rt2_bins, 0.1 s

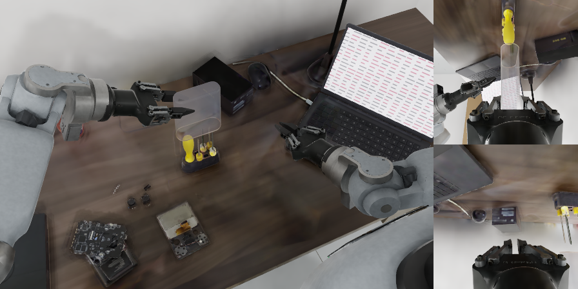R 460 -134 141, 89 14 -42, -16 99 0, 11. L 520 69 260, -1 -86 -51, 100 -2 1, 34. Camera 5 233 971, 48 -22 -85, -41 -91 0

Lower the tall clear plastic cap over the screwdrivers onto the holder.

0 128 128 128 128 128 128 225 128 128 122 128 128 128 200
